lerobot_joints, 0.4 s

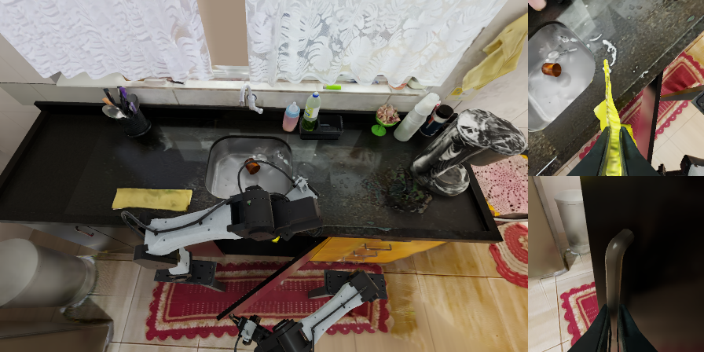R joints 127 177 73 76 56 23, -145 124 -204, 36 89 -27, 93 -37 2, 9. L joints -79 98 118 -87 -25 -31, 137 -35 311, 49 -26 -83, -65 -75 -14, 8. Camera -93 14 919, 48 3 -88, 7 -100 0
{"right_j1.pos": 127.1, "right_j2.pos": 177.5, "right_j3.pos": 72.5, "right_j4.pos": 76.3, "right_j5.pos": 55.6, "right_j6.pos": 23.0, "right_grip.pos": 9, "left_j1.pos": -79.3, "left_j2.pos": 98.0, "left_j3.pos": 118.2, "left_j4.pos": -87.4, "left_j5.pos": -25.3, "left_j6.pos": -30.6, "left_grip.pos": 9}

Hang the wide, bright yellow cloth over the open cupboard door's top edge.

{"right_j1.pos": 127.1, "right_j2.pos": 177.3, "right_j3.pos": 72.9, "right_j4.pos": 76.0, "right_j5.pos": 56.2, "right_j6.pos": 23.2, "right_grip.pos": 0, "left_j1.pos": -104.1, "left_j2.pos": 91.2, "left_j3.pos": 106.0, "left_j4.pos": -87.0, "left_j5.pos": -35.9, "left_j6.pos": -51.1, "left_grip.pos": 0}
